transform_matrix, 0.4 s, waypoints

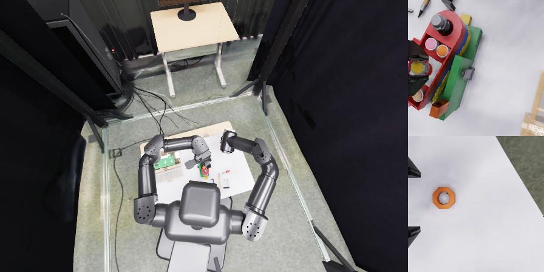R 477 -156 88, 1 1 -100, -99 17 -1, 58. L 347 -10 125, 2 -7 -100, 83 55 -2, 20. Camera 66 -6 1294, 38 2 -92, 8 -100 2
right matrix: -0.172 -0.985 0.012 0.477 -0.985 0.172 0.007 -0.156 -0.009 -0.011 -1.000 0.088; gripper: 0.058
left matrix: -0.554 0.832 0.024 0.347 0.830 0.554 -0.066 -0.010 -0.068 -0.016 -0.998 0.125; gripper: 0.020

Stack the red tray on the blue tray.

right matrix: -0.164 -0.986 0.004 0.481 -0.986 0.164 0.006 -0.160 -0.007 -0.003 -1.000 0.085
left matrix: -0.548 0.836 0.032 0.349 0.834 0.548 -0.064 -0.012 -0.071 -0.009 -0.997 0.125; gripper: 0.012
